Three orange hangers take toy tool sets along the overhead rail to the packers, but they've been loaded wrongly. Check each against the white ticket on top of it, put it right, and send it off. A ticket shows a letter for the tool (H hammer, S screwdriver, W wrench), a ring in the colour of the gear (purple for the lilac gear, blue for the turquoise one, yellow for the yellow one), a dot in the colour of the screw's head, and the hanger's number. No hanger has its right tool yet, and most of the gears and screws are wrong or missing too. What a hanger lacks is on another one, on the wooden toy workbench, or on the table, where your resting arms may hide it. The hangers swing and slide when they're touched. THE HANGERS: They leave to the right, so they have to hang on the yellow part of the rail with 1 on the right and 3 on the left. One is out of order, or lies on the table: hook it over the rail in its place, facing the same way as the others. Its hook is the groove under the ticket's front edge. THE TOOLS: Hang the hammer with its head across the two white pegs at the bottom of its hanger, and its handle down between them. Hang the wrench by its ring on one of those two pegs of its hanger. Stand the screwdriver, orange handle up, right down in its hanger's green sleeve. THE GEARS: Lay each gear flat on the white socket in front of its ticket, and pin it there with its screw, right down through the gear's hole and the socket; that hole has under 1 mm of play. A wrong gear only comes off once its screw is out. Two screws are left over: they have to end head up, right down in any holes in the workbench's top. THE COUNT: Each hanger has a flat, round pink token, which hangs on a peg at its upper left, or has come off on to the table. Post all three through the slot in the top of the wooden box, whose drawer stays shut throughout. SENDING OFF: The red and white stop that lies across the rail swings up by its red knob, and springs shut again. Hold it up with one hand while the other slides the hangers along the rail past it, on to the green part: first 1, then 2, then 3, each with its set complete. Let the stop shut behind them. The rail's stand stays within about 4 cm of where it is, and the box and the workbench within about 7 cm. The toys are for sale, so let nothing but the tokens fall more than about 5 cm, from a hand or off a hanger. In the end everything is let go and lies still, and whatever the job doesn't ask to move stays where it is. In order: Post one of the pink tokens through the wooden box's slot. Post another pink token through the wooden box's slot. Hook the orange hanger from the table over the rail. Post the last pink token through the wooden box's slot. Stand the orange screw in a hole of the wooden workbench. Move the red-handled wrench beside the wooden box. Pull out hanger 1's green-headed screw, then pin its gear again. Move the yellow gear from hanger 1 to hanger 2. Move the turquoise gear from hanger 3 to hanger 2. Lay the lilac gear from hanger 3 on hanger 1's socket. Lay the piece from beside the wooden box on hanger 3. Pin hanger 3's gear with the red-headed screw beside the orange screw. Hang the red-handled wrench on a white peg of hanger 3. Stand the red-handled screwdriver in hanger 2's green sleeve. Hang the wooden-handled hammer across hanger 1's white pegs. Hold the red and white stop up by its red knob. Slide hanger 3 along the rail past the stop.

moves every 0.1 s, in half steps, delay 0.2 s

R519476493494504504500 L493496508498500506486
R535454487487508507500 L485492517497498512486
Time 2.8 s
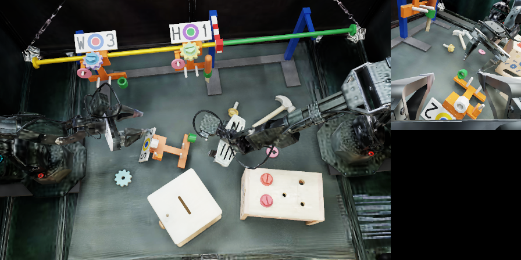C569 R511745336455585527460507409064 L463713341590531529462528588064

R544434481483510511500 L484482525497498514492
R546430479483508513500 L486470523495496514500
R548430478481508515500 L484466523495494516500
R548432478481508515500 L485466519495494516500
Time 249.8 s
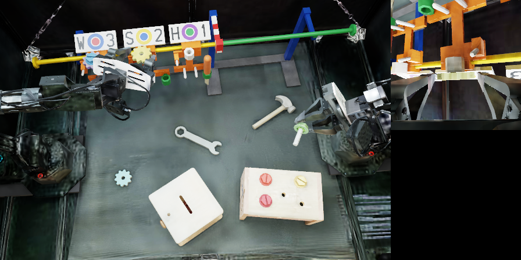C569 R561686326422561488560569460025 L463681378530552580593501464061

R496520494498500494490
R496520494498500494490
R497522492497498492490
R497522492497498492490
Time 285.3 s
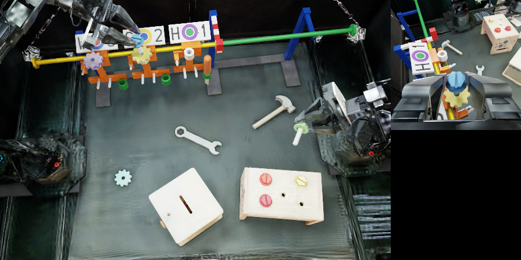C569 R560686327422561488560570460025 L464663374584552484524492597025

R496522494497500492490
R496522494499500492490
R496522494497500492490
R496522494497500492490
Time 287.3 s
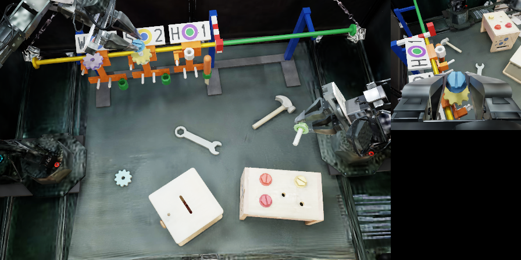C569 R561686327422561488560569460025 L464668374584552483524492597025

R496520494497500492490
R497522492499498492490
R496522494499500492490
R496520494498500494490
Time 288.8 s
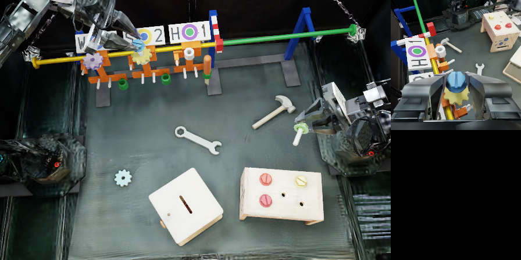C569 R561686327422561488560569460025 L464668374584552483524493597025

R497522492497498492490
R497522492497498492490
R496520494496500494490
R496520496498500494490
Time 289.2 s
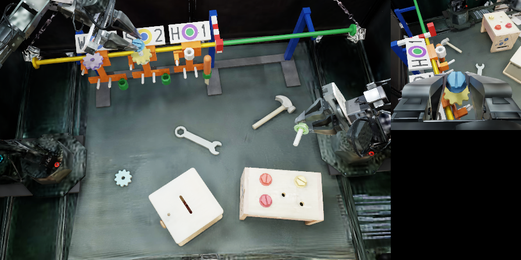C569 R561686326422561488561569461025 L464667374584552483524492597025

R496522496499500492490
R496520494497500492490
R496522494497500492490
R496522494497500492490 L502506502
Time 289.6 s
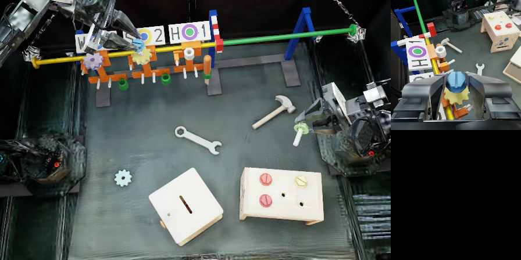C569 R561686326422561488560569461025 L464667374584552483524492597025

R494520494498500494490 L504510502
R496522496499500492490 L502518502
R496522494499500492490 L502520500
R496520494497500492490 L502524500
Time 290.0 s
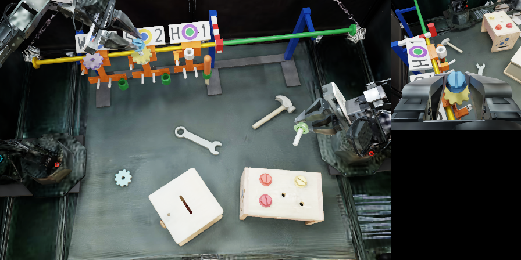C569 R561686327422561488560569460025 L464667374584552484524491597025

R497522492497498492490 L502518498
R497522492497498492490 L502514498
R496520496496500494490 L500512498
R496522496499500492490 L502514498
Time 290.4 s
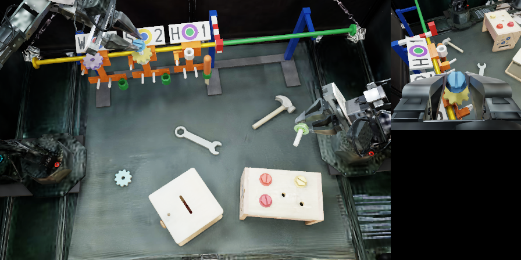C569 R561686326422561488560569461025 L464669374584552484524491597025

R496522496499502492490 L500514498
R494520494498500494490 L500514498
R497522492497498492490 L500514496
R496522494497500492490 L500514498
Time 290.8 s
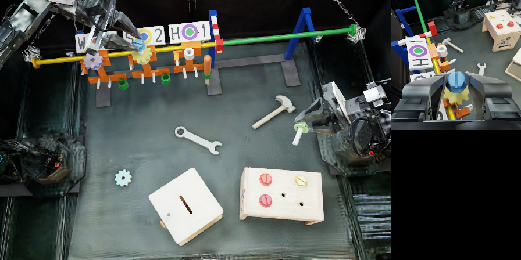C569 R561686327422561488560569460025 L464669374584552484524491597025

R496522496497502492490 L500514500
R496520494497500492490 L500512498
R497522492499498492490 L500512500
R496520494499500492490 L500512498
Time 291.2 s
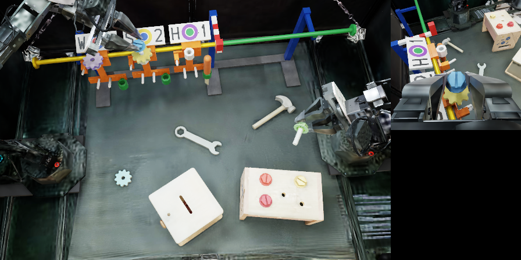C569 R561686327422561488560569460025 L464669374584552484524491597025

R496522494499500492490 L500512498
R497520492497498492490 L502512500
R497520490496498494490 L500512500
R496522494497500492490 L502512498
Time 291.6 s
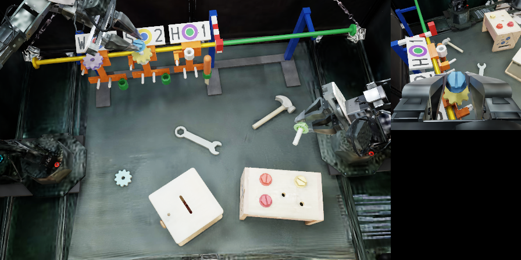C569 R561686326422561488560569461025 L464669374584552484524491597025

R496520494497500492490 L502512498
R496522494497500492490 L502512498
R496522494499500492490 L500512498
R496520494498500494490 L502512498
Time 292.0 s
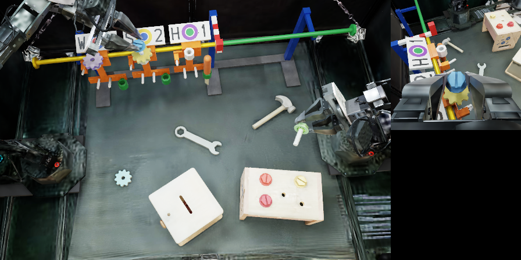C569 R561686326422561488560569460025 L464669374584552484524491597025

R496520494497500492490 L500512500
R497522492497500492490 L500512498
R497522492497500492490 L500510498
R496522494499500492490 L500510500
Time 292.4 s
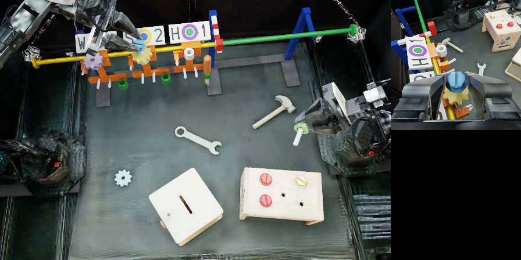C569 R561686326422561488560569460025 L464669374584552484524491597025

R497522492499498492490 L502510498
R497520492496498494490 L502510498
R497522492497498492490 L500510500
R496522496499500492490 L500510498
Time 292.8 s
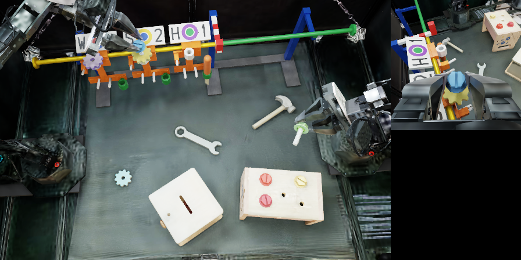C569 R561686326422561488560569461025 L464669374584552484524491597025

R496522496499500492490 L500510500
R496520494496500494490 L502510498
R496522494497500492490 L500510500
R496520494497500492490 L500512498
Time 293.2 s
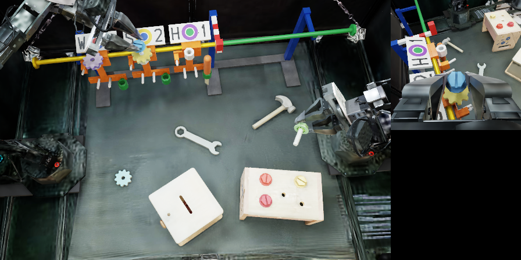C569 R561686326422561488560569461025 L464669374584552484524491597025

R496522494497500492490 L500510498
R496522494499500492490 L500510498
R496522496499500492490 L500510500
R496518494498500494490 L500508498
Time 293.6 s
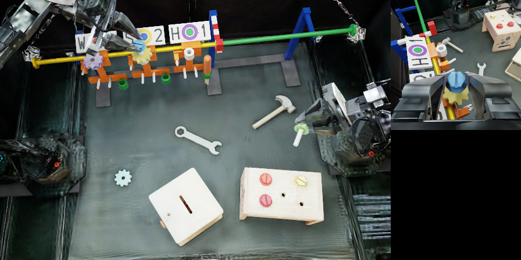C569 R561686326422561488560569460025 L464669374584552484524491597025

R496520494496500494490 L500508498
R497520492496498494490 L502510498
R496522494497500492490 L500508498
R496522494497500492490 L500510498
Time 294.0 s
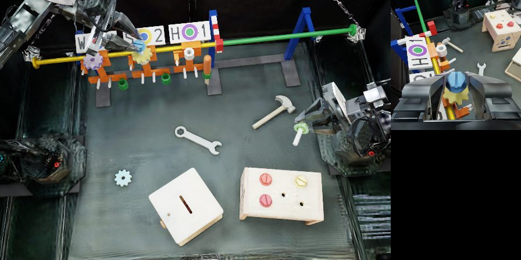C569 R561686326422561488560569461025 L464669374584552484524491597025

R496522494499500492490 L500510500
R496522494499500492490 L500510498
R496522494497500492490 L500510498
R497522492497498492490 L500510500
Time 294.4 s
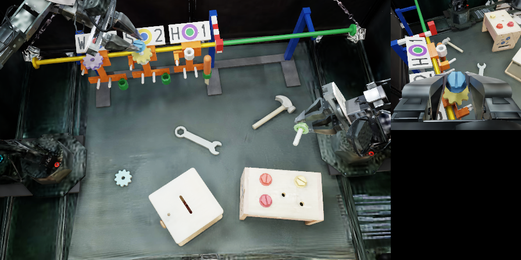C569 R561686327422561489560569460025 L464669374584552484524491597025

R496522494499500492490 L500510498
R496520496499500492490 L500510498
R496522494499500492490 L500508498
R497522492497498492490 L500520498
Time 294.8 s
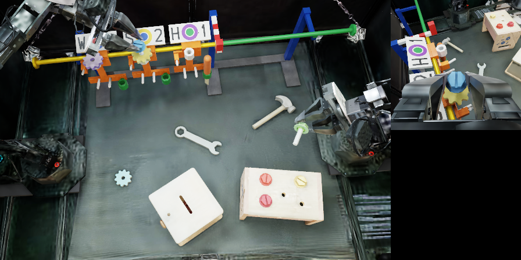C569 R561686327422561488560569460025 L464669374584552484524491597025

R497522492497500492490 L500526500
R496520494496500494490 L500528500
R496520494496500494490 L500526500
R496520494499500492490 L500524500
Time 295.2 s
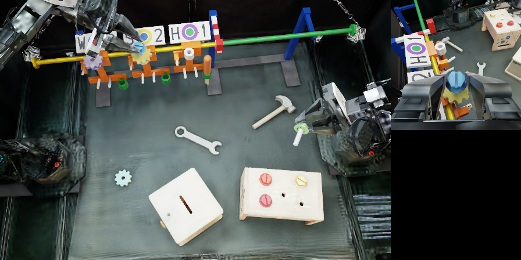C569 R561686326422561488560569460025 L464672374584552484524491597025

R496522494499500492490 L500524502
R496522494499500492490 L502522500
R496522494497498492490 L500522500
R497520492496498494490 L500518502
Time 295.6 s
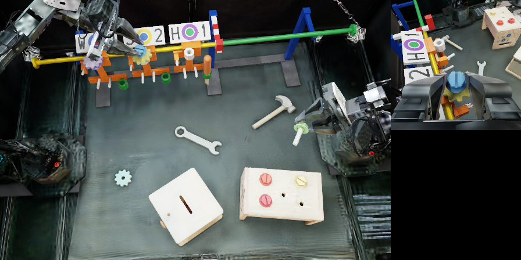C569 R561686327422561489560569460025 L464675374584552484524492597025

R494520496496500494490 L500512500
R496522494497500492490 L500508502
R496522494497500492490 L500508500
R496522494497500492490 L500508500
